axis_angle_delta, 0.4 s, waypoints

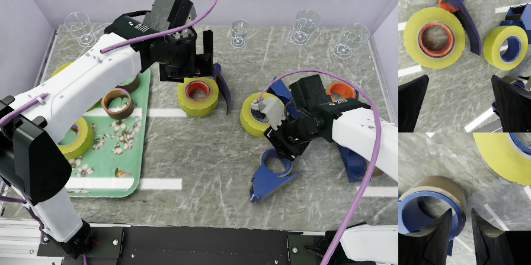R 247 -203 50, 14 32 -94, 79 -60 -9, 25. L 398 31 178, 46 -38 -80, -14 -92 36, 86. Camera -1 2 731, 40 3 -92, 3 -100 -2

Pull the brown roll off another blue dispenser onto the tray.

right position: 0.0 0.0 1.1; rotation: -0.34 -0.81 0.49 1.7; gripper: 0.0
left position: -6.3 3.3 4.7; rotation: -0.53 0.84 0.13 22.9; gripper: 8.6
